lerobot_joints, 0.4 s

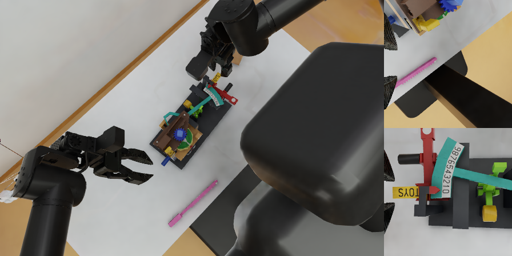R joints -64 -47 97 -115 1 61 59, 343 -207 189, -8 -4 -100, 99 14 -9, 28. L joints -47 56 -74 -95 14 0 -86, 255 181 244, -59 -38 -71, -75 58 31, 34. Camera 140 119 1049, 14 -14 -98, -70 -71 0
{"right_j1.pos": -63.8, "right_j2.pos": -47.4, "right_j3.pos": 97.4, "right_j4.pos": -115.2, "right_j5.pos": 0.8, "right_j6.pos": 61.0, "right_j7.pos": 58.8, "right_grip.pos": 30, "left_j1.pos": -47.5, "left_j2.pos": 56.4, "left_j3.pos": -73.9, "left_j4.pos": -95.1, "left_j5.pos": 13.5, "left_j6.pos": 0.0, "left_j7.pos": -86.1, "left_grip.pos": 36}

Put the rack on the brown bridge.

{"right_j1.pos": -64.1, "right_j2.pos": -47.5, "right_j3.pos": 97.4, "right_j4.pos": -115.3, "right_j5.pos": 0.8, "right_j6.pos": 61.6, "right_j7.pos": 59.0, "right_grip.pos": 31, "left_j1.pos": -31.6, "left_j2.pos": 69.9, "left_j3.pos": -76.2, "left_j4.pos": -94.7, "left_j5.pos": 17.6, "left_j6.pos": -6.3, "left_j7.pos": -64.1, "left_grip.pos": 36}
